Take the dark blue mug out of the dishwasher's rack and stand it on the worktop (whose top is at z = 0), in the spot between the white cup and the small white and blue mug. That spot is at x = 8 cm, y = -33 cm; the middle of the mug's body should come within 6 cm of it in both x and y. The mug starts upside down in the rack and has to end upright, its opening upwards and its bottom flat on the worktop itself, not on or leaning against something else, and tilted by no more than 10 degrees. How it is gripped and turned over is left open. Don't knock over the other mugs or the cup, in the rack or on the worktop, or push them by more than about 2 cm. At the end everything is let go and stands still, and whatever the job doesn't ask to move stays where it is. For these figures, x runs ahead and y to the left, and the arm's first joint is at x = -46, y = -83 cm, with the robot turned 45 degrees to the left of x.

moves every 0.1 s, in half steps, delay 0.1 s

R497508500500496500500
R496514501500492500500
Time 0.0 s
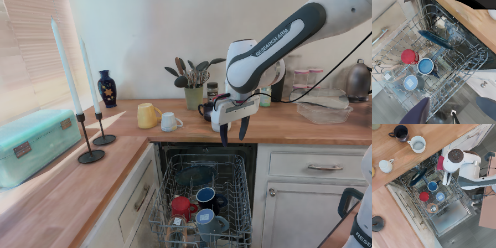C523 R539593426495600503582503557082e608480338

R490534501500480497461
R486550503500470497461
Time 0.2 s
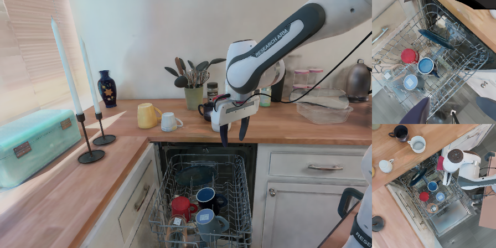C523 R539595425495600502580503559069e607480339

R479570504500460494474
R474584505502452493493
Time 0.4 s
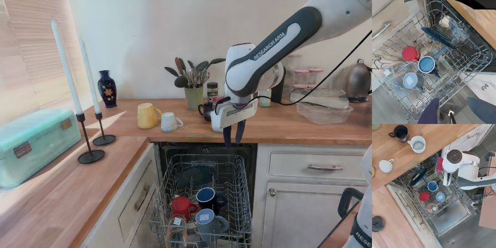C523 R538597425495600501577503564048e606480341

R470592506500448492500
R467594506500446492500
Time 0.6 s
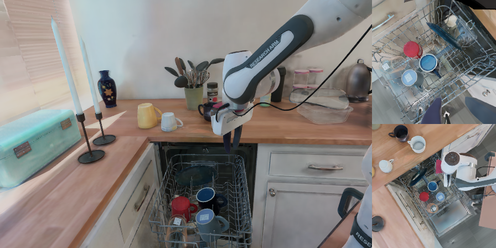C523 R537603426497600501569502573044e603480345

R466594508500444492500
R464590512500444492500
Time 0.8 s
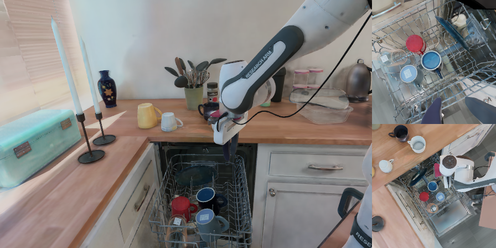C523 R535612425499600500555501583044e599481352

R463590513502446493500
R464592515502448493500
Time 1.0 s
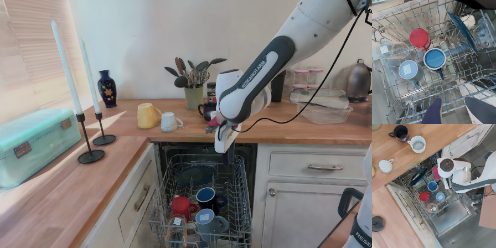C523 R534617425501600500546500589044e596482356

R469596513502454493500
R474592511500460494500
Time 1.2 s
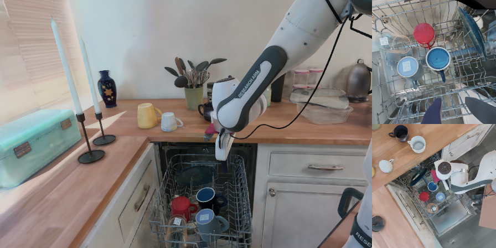C523 R532624426503600500535499594044e592484361

R477580511500468497500
R483566511501476499500
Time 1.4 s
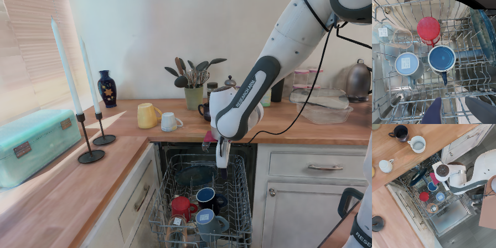C523 R531631426504600500526499597044e588487366

R486552511501482499500
R488540511501486499500
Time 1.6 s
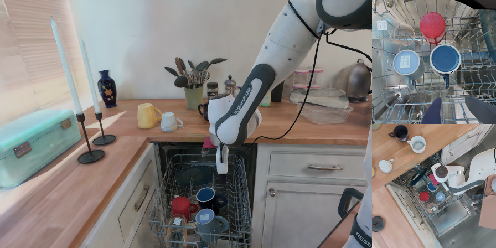C523 R531638426505600500520499598044e585489371

R491530511501488499500
R493524513504490499500
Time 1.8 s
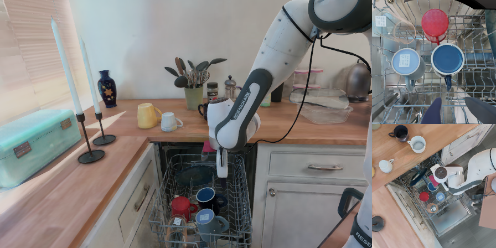C523 R530641426505600499517500598044e583491373

R493518513504492499500
R494516511503492500500
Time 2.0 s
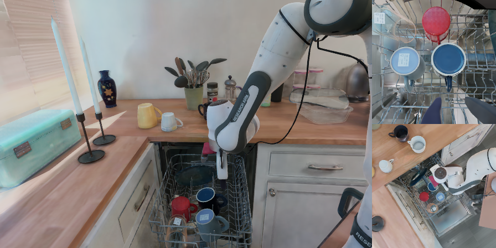C523 R530642426505600500516500599044e582492374

R493516510503494500500
R493518510503492500500
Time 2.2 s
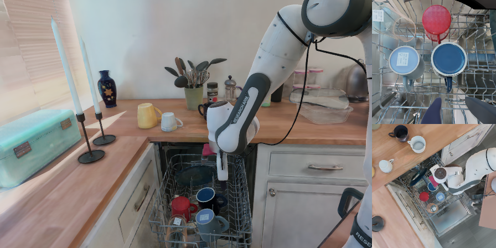C523 R530643426505600499515500599044e582492375

R494518508503494500500
R494512508503494500500
